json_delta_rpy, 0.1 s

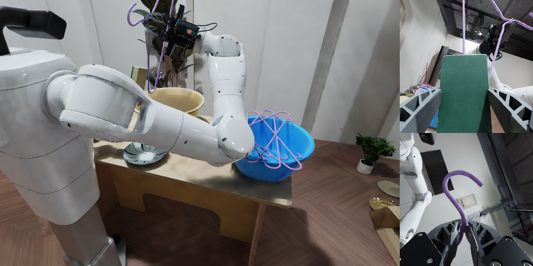R 346 -82 581, -27 91 32, 41 -19 89, 13. L 403 40 364, 17 -95 26, -94 -7 34, 58. Camera -286 -516 637, 79 33 -51, 38 -92 0

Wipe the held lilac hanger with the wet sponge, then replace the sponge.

{"right": {"grip": 0.00}, "left": {"position": {"x": 1.1, "y": -12.5, "z": -1.4}, "grip": 0.22}}
